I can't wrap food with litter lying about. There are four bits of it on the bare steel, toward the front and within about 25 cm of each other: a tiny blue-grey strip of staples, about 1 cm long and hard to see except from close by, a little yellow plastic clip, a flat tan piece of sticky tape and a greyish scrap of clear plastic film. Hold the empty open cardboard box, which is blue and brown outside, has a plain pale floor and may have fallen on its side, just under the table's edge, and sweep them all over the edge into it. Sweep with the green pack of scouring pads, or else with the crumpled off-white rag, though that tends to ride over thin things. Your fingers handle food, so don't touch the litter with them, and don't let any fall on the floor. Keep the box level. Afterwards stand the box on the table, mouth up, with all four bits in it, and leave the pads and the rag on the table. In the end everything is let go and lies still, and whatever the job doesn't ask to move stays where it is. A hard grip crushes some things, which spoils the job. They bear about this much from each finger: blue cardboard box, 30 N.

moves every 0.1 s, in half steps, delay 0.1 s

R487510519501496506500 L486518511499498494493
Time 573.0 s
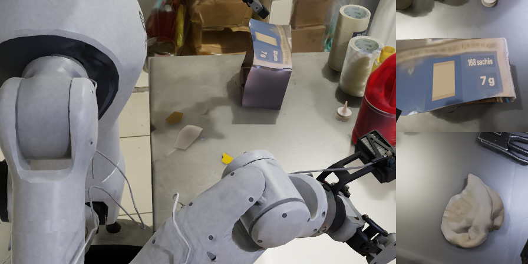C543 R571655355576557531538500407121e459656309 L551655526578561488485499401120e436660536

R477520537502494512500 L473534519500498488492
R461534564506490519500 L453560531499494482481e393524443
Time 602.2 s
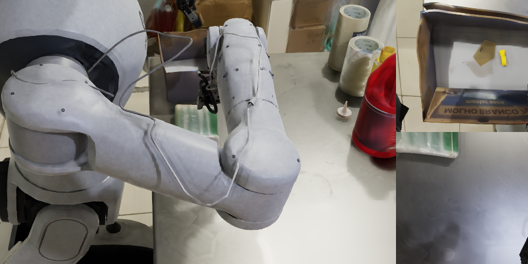C543 R519682455498590544600500506119e521624349 L504673546549586515514509401108e418561538

hold
hold
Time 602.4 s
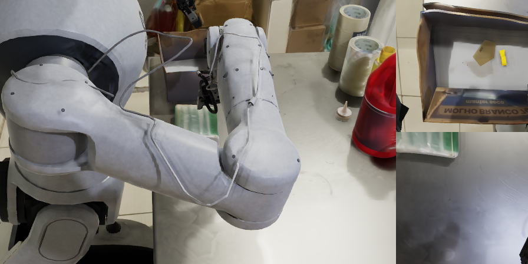C543 R519682455498590544600500506119e521624349 L504673546549586515514509401108e418561538

hold
hold
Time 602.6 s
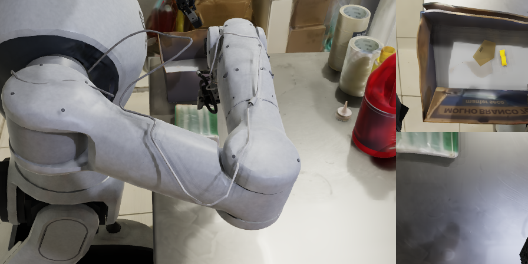C543 R519682455498590544600500506119e521624349 L504673546549586515514509401108e418561538

done
